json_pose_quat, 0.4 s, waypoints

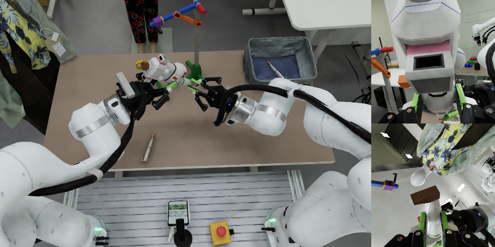R 428 -43 275, 43 88 21, -62 46 -63, 22. L 399 29 355, 44 -88 20, -89 -45 -5, 48. Camera -140 -8 1093, 45 -1 -89, -4 -100 -1
{"right": {"position": [0.428, -0.043, 0.275], "rotation": [0.761, -0.497, 0.386, 0.158], "gripper": 0.022}, "left": {"position": [0.399, 0.029, 0.355], "rotation": [0.392, 0.528, -0.347, 0.669], "gripper": 0.048}}

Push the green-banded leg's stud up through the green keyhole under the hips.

{"right": {"position": [0.427, -0.044, 0.280], "rotation": [0.748, -0.506, 0.404, 0.148], "gripper": 0.000}, "left": {"rotation": [0.391, 0.528, -0.347, 0.669], "gripper": 0.008}}
